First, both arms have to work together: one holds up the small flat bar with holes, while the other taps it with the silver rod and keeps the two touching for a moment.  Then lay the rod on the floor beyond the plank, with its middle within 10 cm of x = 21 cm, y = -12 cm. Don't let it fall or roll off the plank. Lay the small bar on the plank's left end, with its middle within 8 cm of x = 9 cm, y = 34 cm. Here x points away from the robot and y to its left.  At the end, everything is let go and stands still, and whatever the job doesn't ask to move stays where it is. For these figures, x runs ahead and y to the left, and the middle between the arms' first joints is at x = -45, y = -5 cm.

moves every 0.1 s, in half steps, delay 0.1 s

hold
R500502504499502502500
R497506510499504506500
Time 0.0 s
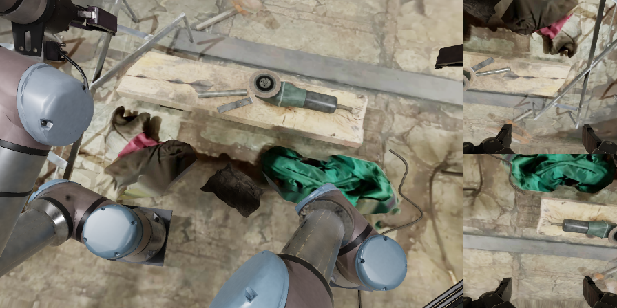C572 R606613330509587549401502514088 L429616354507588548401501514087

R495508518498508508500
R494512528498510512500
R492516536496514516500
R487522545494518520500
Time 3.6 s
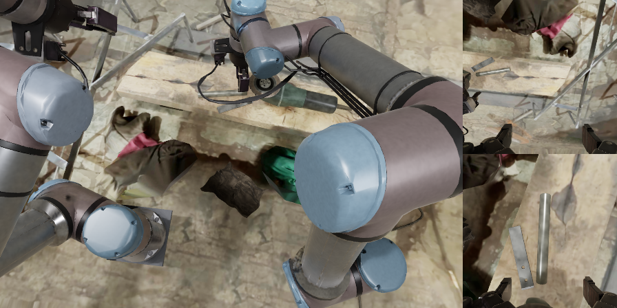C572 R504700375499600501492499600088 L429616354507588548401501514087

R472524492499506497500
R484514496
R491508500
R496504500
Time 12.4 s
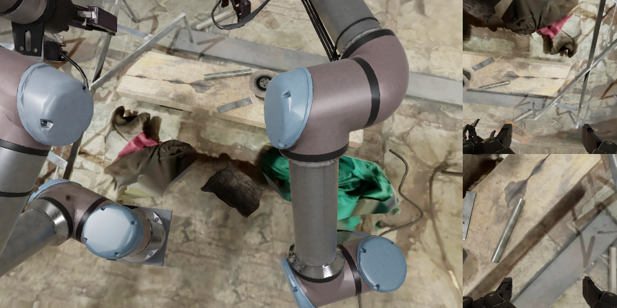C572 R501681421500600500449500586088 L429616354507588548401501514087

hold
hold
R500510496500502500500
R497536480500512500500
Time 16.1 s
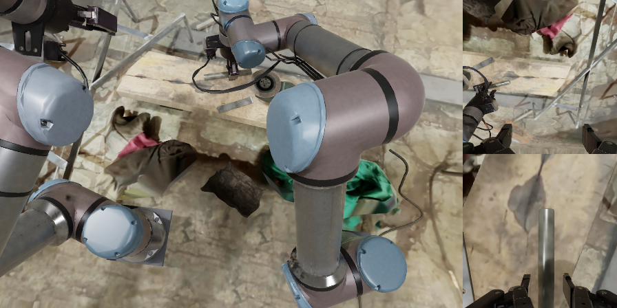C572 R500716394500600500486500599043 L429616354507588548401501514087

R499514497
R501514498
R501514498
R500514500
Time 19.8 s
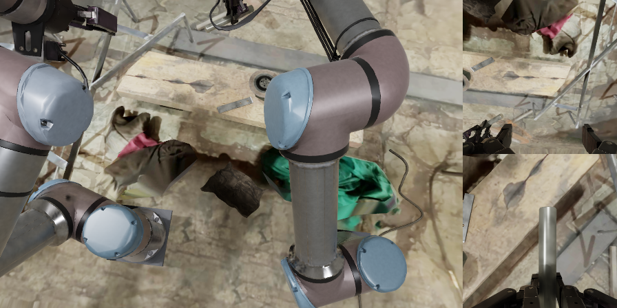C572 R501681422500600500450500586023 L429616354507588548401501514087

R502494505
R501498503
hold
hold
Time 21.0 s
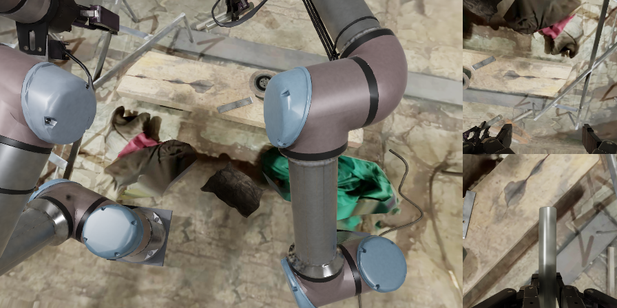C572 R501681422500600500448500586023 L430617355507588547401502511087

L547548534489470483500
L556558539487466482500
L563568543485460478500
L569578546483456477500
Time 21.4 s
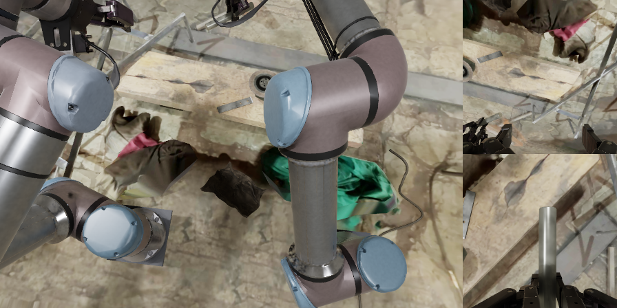C572 R501681422500600500448500586023 L436624360508590544401510497087

L575586547481452476500
L580594545479446475500
L586602544477442474500
L589610541477438476500
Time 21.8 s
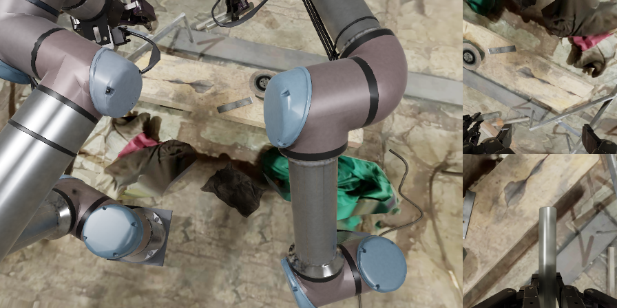C572 R501681422500600500448500586023 L445634365509592538405519476087

L591616537477436476500
L593622534476434478500
L594628528476430478500
L593634521475428480500
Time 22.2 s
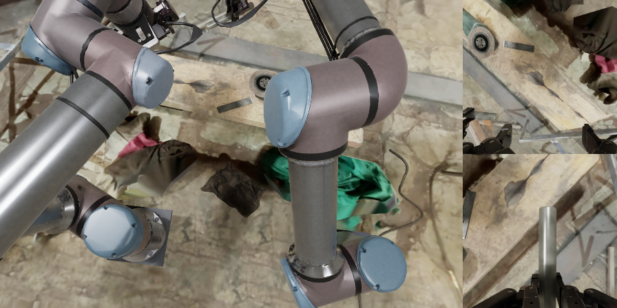C572 R501681422500600500448500586023 L456648370509595531417524449087

L594638516474426481500
L591640508473426483500
L589642503474426484500
L586642496475424487500
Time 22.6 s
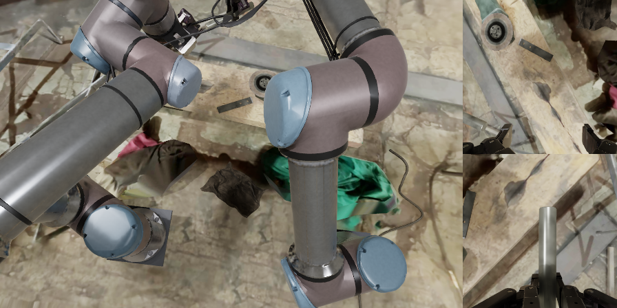C572 R501680422500600500448500586023 L465662372508597524436524427087

L581642489476424489500
L576640484477426492500
L571636477476426494500
L566632474478428495500
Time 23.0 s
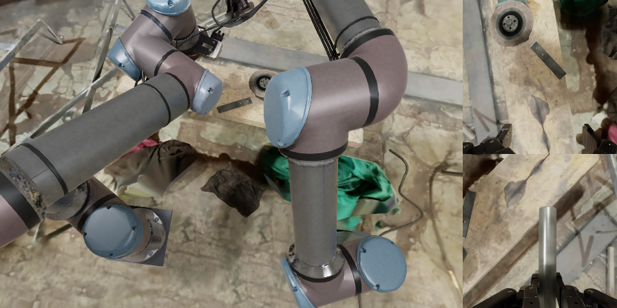C572 R501680422500600500448500586023 L476681371506599516466517407087

L561628471479432498500
L555622468480434499500
L548616465484438500500
L544610465486442501500
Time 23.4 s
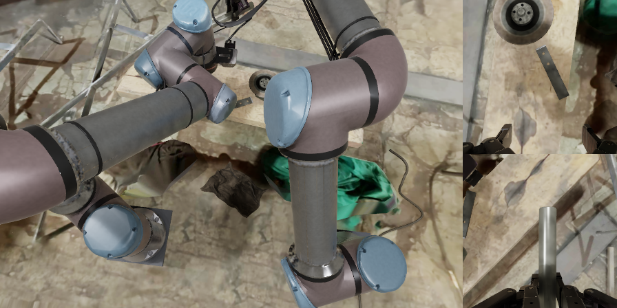C572 R501680422500600500448500586023 L483696367504600508494509401087

L537600465486446501500
L532592465487450502500
L526582469489456503500
L522570471491460504500
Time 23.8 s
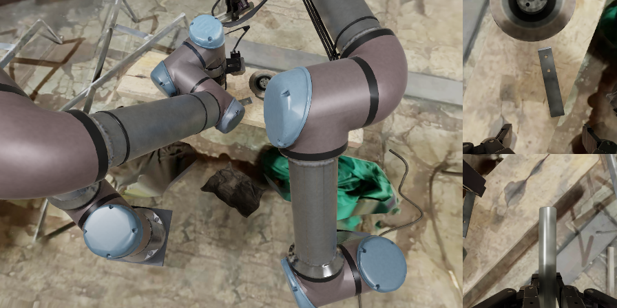C572 R501680422500600500448500586023 L488707363502600504516503401087

L518558475492468502500
L513546480494474503500
L510534485495482502500
L506522489497488501500
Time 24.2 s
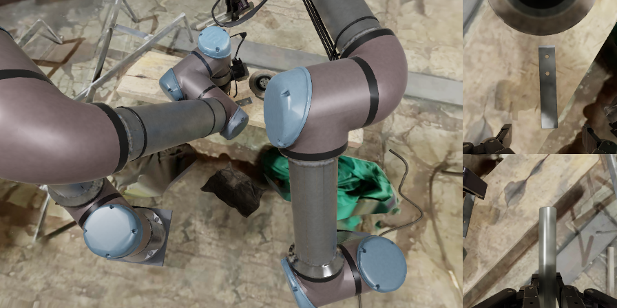C572 R501680422500600500448500586023 L490714361500600501528501404087

L504512493497494501500
L502506496
L501504498
hold
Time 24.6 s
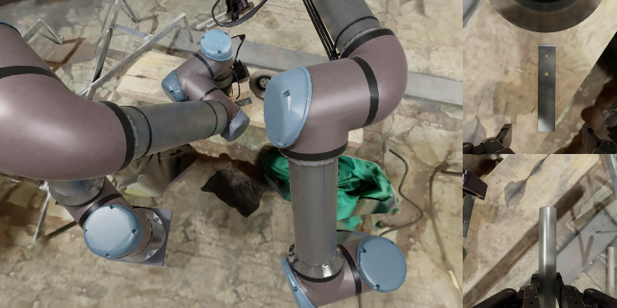C572 R501680422500600500448500586023 L490715360500600500532500405087

hold
hold
hold
hold
L504500502500500500460
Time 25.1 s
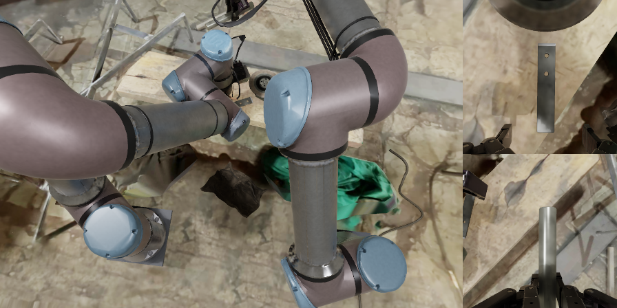C572 R501680422500600500448500586023 L490716360500600499532500405087

L508502502500500500460
L512502504500500500460
L513504505
L512504504500500500460
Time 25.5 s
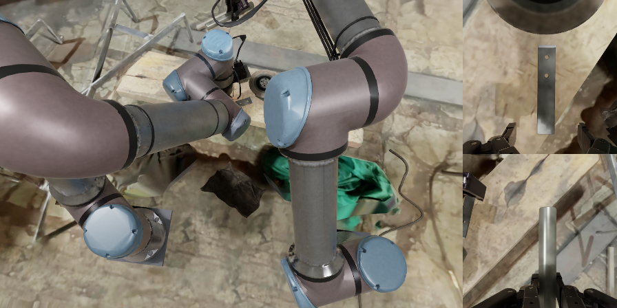C572 R501680422500600500448500586023 L491716360500600499532499405070

L512504504500500500471
L512504504502500501486
L512502504503500499487
L512502504503500499492
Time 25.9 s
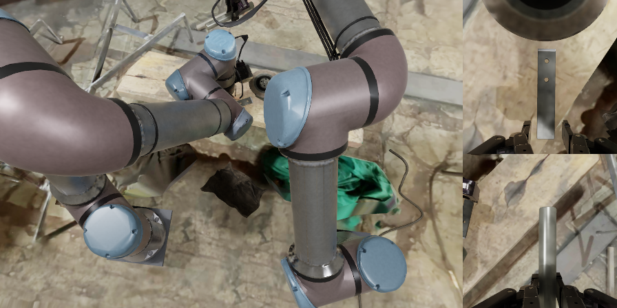C572 R501680422500600500448500586023 L493717361500600499532500405035

L509502505
L509502505
L509502505
L507502504
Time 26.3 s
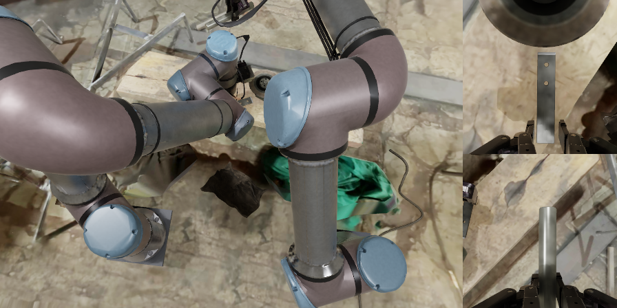C572 R501680422500600500448500586023 L494717361500600500532500405034

L505504503
L504504502
L504506502
L502506501
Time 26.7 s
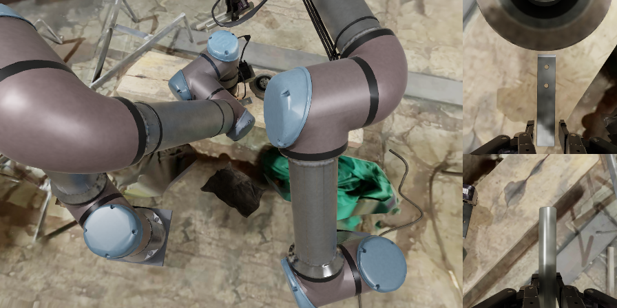C572 R501680422500600500448500586023 L494717361500600500532500405034

L501506503
L501506503
L499508502
L499506502
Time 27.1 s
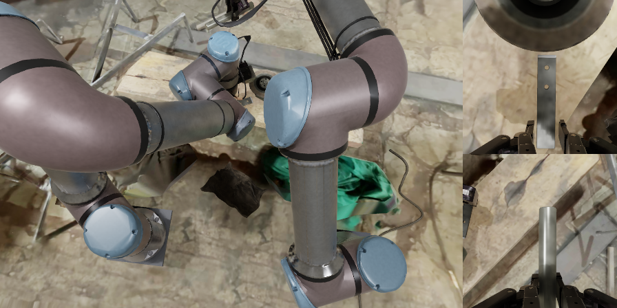C572 R501680422500600500448500586023 L494718361500600500532500405034

L500504500
hold
hold
hold
L498502499
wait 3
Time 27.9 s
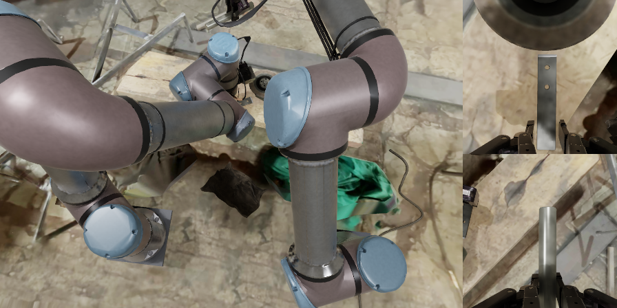C572 R501680422500600500448500586023 L494719361500600500532500405034

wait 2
L502500501500500500466
L502500501500500500466
L502500501500500500466
hold
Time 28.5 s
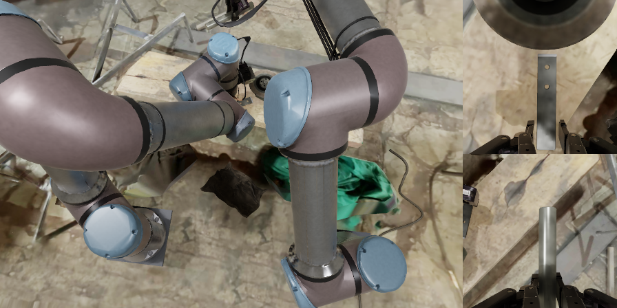C572 R501680422500600500448500586023 L494719361500600500532500405029

L502500501500500500475
L502500501500500500475
L485482499500498500475
L466464495500494500490
L440434511500490500490
L415410527500486500490
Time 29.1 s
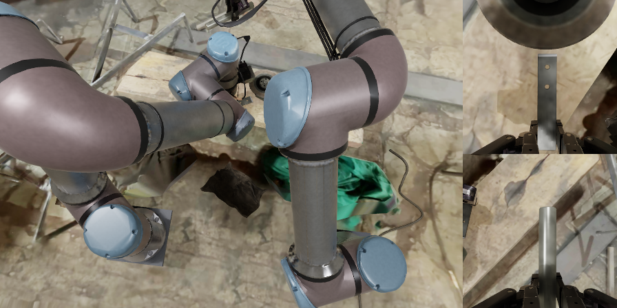C572 R501680422500600500448500586023 L493716361500600500533500406025

L402400552498486499490
L396394576500486500490
L395392591500486500490
L393394602500484500490
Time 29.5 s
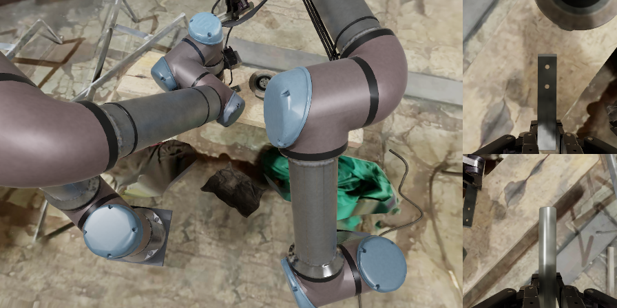C572 R501680422500600500448500586023 L483706367500600500538500407025

L417418578500488500490
L417420583500488500490
L416418584500488500490
L409410594500488500490
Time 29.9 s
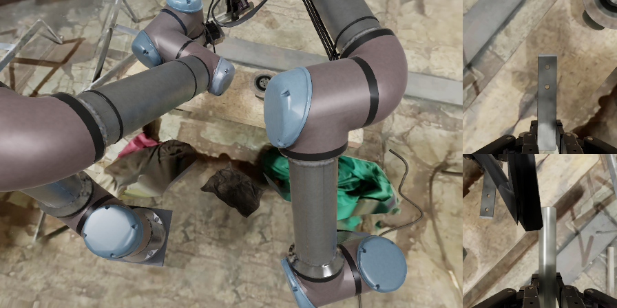C572 R501680422500600500448500586023 L471694379500600500543500410025

L402404602500486500490
L409412594500486500490
L416422584500484500490
L439444558500488500490
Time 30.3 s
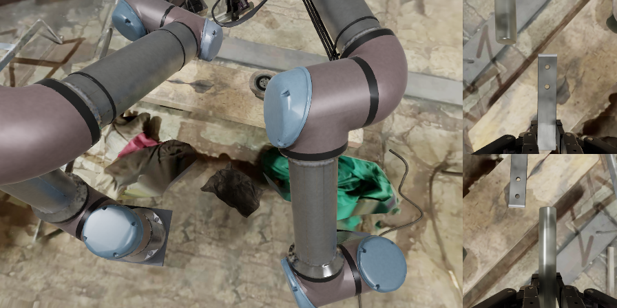C572 R501680422500600500448500586023 L460683390500600500548500412025

L460464537500492500490
L478480520
L488490510
L494496503
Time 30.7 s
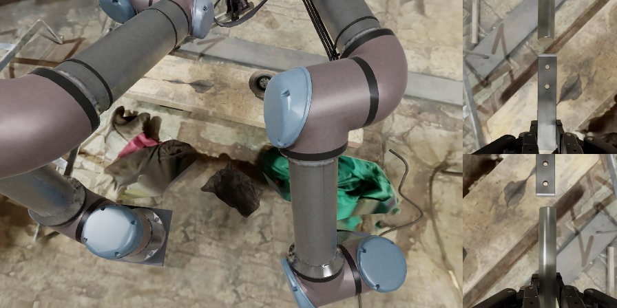C572 R501680422500600500448500586023 L456679395500600500551500414025

L496498503
hold
hold
hold
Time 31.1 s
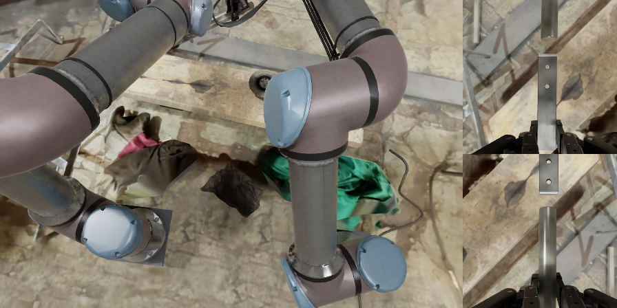C572 R501680422500600500448500586023 L455679395500600500551500414025

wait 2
R496500498
R493500496
R489500494
R489498494
R489498492
R490498493
R490498493
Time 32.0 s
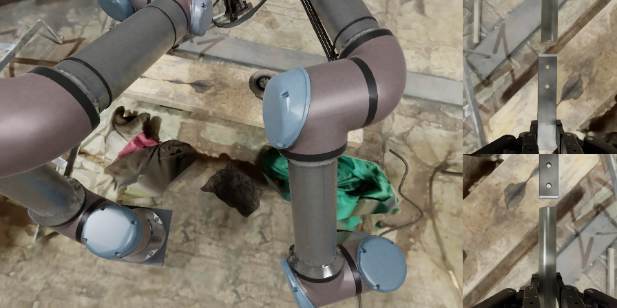C572 R499681422500600499448500586023 L455679395500600500551500414025

R491496495
R491496495
R491496495
R493496496
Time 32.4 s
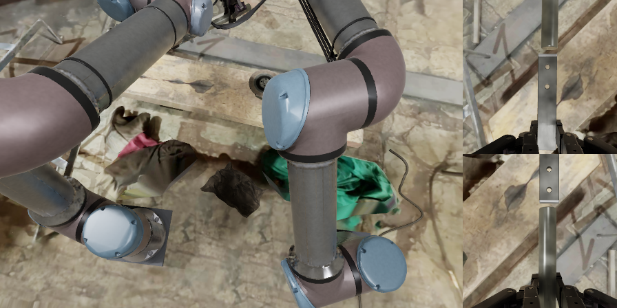C572 R498681421500600499448501586023 L455679395500600500551500414025

R495494497
R495494497
R495494497
R493494496
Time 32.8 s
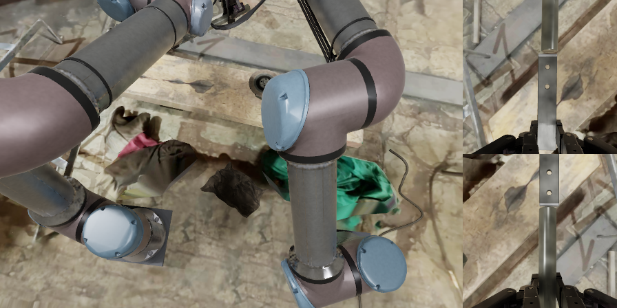C572 R498681420500600499448501586023 L455679395500600500551500414025

R493496496
R493496496
R493496496
R494496499
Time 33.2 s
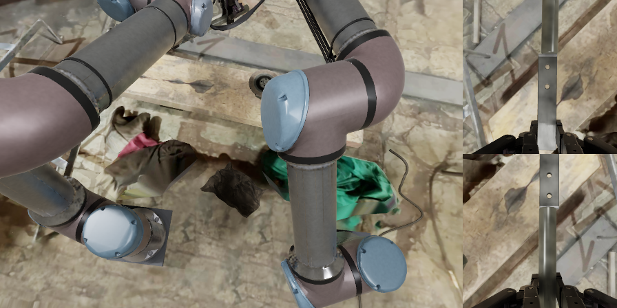C572 R497681420500600499448501586023 L455679395500600500551500414025

R494496499
R494496499
R494496499
R494496499
R496496498
R496496498
R496496498
R496496500
R496496500
R496496500
R496496500
R496496500
R496496498
R496496498
R496496498
R496496498
R520530506498510499490
R578620519494534499490
R660740522485568499490
R656730522485564499490
R625684512488550498490
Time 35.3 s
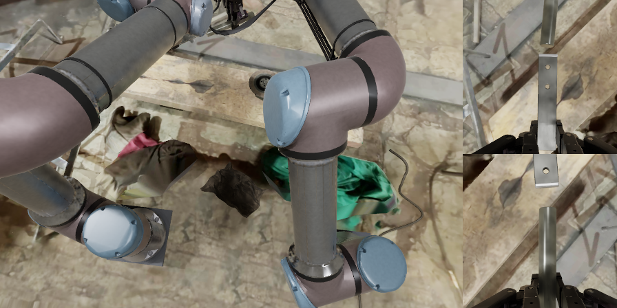C572 R504692422500600497459503591023 L455679395500600500551500414025

R668740488483568498490
R631686484488552498490
R684758453481576497490
R644704455486560497490
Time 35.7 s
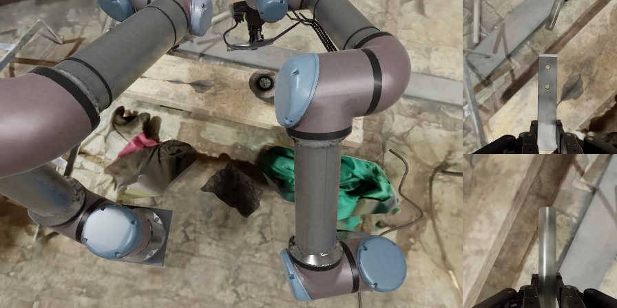C572 R524721421499600490486510599023 L455679395500600500551500414025

R665728429483570498490
R622668441488552498490
R606648439489546499490
R571600456492532498490
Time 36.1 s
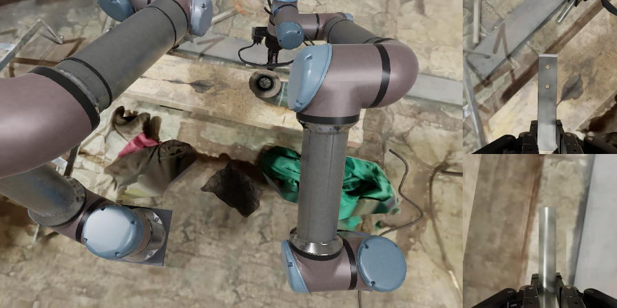C572 R542746414497599485512516598023 L455679395500600500551500414025

R543564471496520500490
R525536484498512499490
R512518490
R507510495
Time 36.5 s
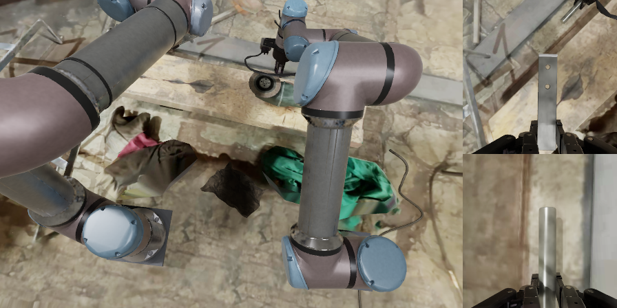C572 R547753411497599483520517597023 L455679395500600500551500414025

R504506497
R503504499
hold
hold
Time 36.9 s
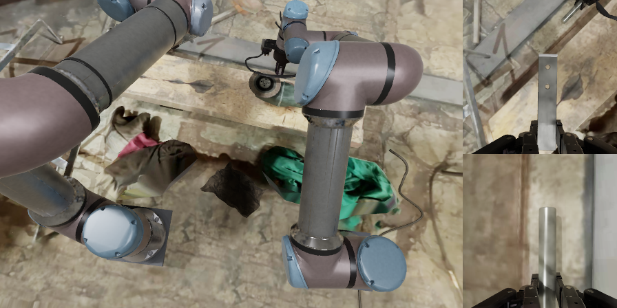C572 R548754411496599483521517596023 L455679395500600500551500414025

hold
L486518501
L445564505
L392624503
L337682490
L359658488
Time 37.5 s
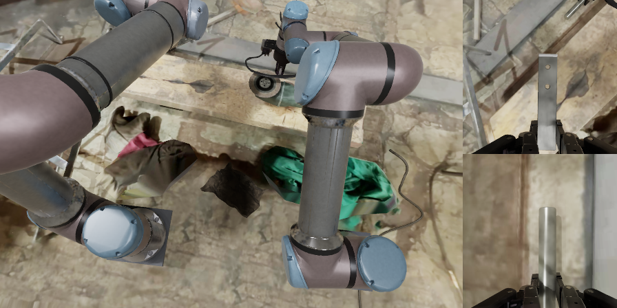C572 R548754411496599483521517596023 L447688396500600500551500414025

L337674469
L342666456
L360644452
L398604461
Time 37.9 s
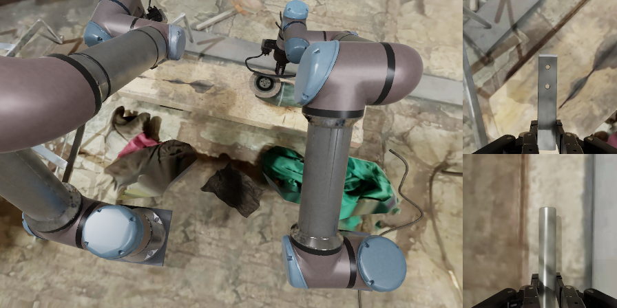C572 R548754411496599483521517596023 L428708393500600500551500414025

L436566470
L467536482
L483518489
L492510494
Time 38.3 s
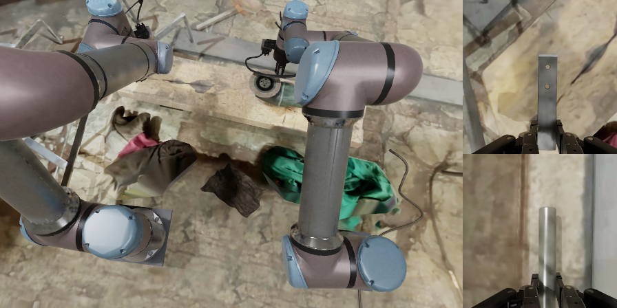C572 R548754411496599483521517596023 L421715390500600500551500414025

L496506495
L497504496
hold
hold
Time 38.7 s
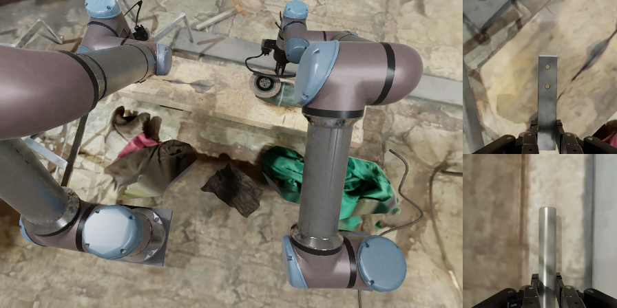C572 R548754411496599483521517596023 L420716389500600500551500414025

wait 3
R500506500 L502506501
R500514500 L502512501
R500514500 L502514501
R501516498 L502514501
R501514498 L500510500
R501510498 L500506500
